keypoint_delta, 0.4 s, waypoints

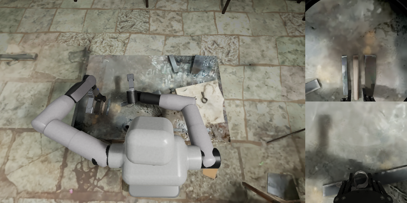R -154 1077 506, -9 89 45, 99 4 11, 37. L -387 1067 451, 0 100 0, -100 0 8, 28. Camera 1134, -1 92 38, 100 1 0

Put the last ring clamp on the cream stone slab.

R507494500513499502484499498 L500500500496500501505500500
